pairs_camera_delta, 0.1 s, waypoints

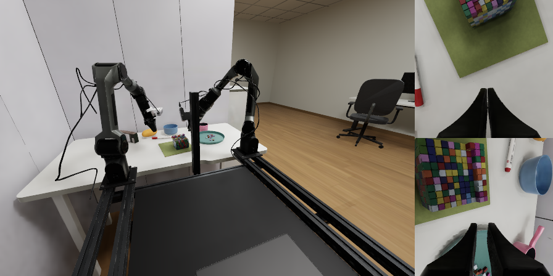R -111 -58 966, -44 53 73, -28 -85 45, 12. L -318 -50 925, 25 88 41, 12 40 -91, 0. Camera 442, 0 -92 -39

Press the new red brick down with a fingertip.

R: position x=+39 y=-2 z=+13 rotation rx=-1.6 ry=-1.9 rz=+0.4 grip=-1 | L: position x=+39 y=+3 z=+15 rotation rx=+0.7 ry=+2.1 rz=+0.7
